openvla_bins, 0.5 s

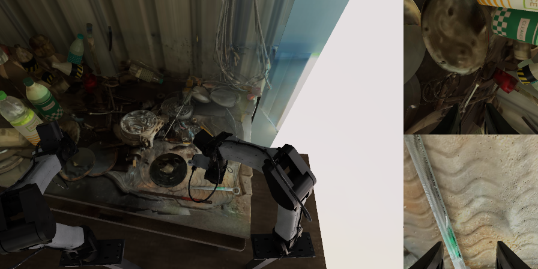R 52 166 947, -3 56 83, 31 -78 54, 44. L -530 21 939, -38 -20 90, -46 -81 -37, 22. Camera 940, -1 -56 -83

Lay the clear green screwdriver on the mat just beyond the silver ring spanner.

136 101 137 127 168 185 114 128 128 128 128 128 128 57
